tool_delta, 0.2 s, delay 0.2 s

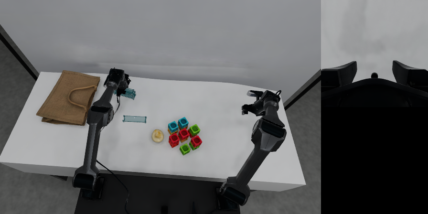R 524 968 527, 2 99 17, -99 0 12, 69. L -208 1017 714, 1 97 24, -33 23 -92, 38. Camera 1101, 1 86 50, 100 -2 0

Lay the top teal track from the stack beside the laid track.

R500500500500500500501 L500498496501501500496
